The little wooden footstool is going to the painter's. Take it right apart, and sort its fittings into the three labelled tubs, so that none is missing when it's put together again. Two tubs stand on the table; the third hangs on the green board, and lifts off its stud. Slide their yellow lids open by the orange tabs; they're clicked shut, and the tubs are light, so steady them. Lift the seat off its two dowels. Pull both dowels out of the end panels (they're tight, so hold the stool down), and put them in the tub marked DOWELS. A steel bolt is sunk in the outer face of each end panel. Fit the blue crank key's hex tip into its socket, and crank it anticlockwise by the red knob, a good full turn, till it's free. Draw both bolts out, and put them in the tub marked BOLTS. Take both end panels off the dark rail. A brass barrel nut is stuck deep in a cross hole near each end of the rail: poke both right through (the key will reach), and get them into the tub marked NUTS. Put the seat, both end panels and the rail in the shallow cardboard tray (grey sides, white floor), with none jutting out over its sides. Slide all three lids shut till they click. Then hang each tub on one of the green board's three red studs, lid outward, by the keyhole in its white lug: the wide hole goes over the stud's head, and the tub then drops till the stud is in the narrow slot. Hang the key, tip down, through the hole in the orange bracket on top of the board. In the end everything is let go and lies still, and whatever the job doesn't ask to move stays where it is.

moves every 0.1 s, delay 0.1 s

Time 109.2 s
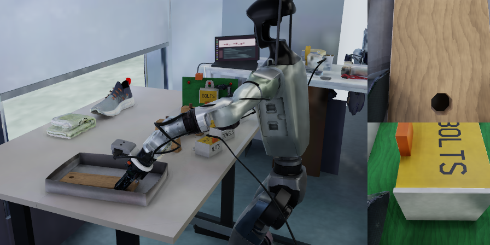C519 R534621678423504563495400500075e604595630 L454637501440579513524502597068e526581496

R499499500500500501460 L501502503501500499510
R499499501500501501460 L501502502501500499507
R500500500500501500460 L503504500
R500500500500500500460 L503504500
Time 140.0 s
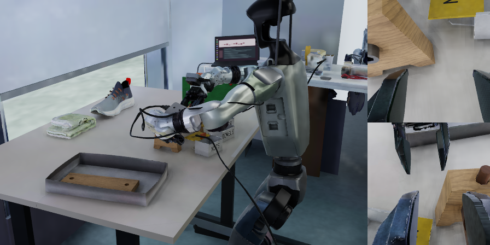C519 R502608577458542420411500546031e563586630 L494624560527563573580527447042e519584504

R466496511502498500500 L483497511498495509494
R471498513503500500500 L485498509498495508500
R478498511502500500500 L489499507498497506500
R487498508 L489497506498497506500
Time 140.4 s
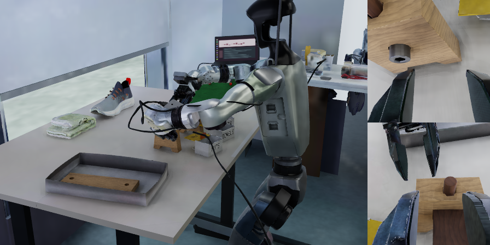C519 R492607579462544419410500543031e555584625 L489622564517566573580534451034e518583505

R493498506 L489496505498496506500
R497498503 L491496505498496506500
R497497502 L491496504498496505500
R497496501 L492496504499497505500
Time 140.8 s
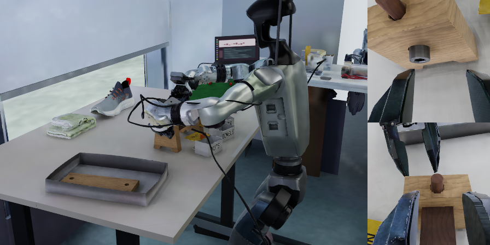C519 R490608580462544419410501543031e553583624 L486621566510568573580538454034e518582505

R497496501 L491497503499497505500
R498497501 L491496503498497505500
R499498500 L492497502499497505500
L495498500499498503500
